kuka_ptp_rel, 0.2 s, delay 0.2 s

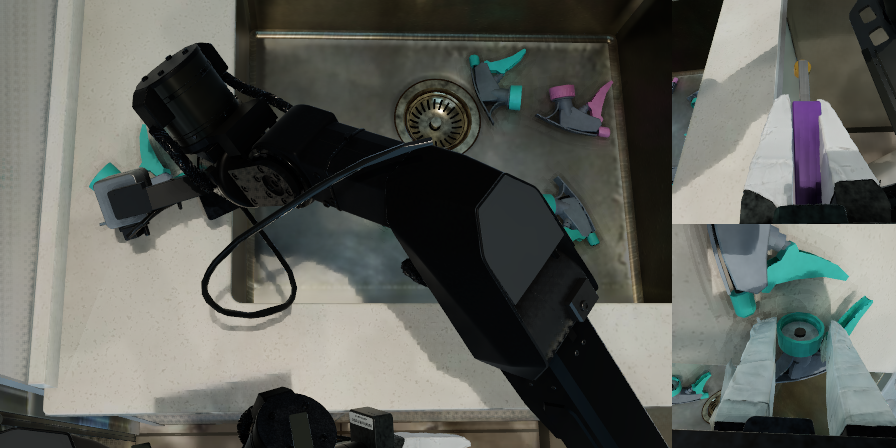R joints 43 130 -116 25 -18 -75, 465 14 233, 47 25 -85, 83 20 52, 31. L joints -73 120 -47 -52 -8 41, 124 -156 291, -2 -93 -38, -96 11 -24, 16. Camera 149 -25 1063, 24 -10 -97, -19 -98 5

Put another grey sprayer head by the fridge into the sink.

R: PTP_REL {A1 -2.57, A2 -5.22, A3 10.38, A4 -0.80, A5 0.27, A6 1.46}
R: GRIP(14.8)
L: GRIP(0.0)
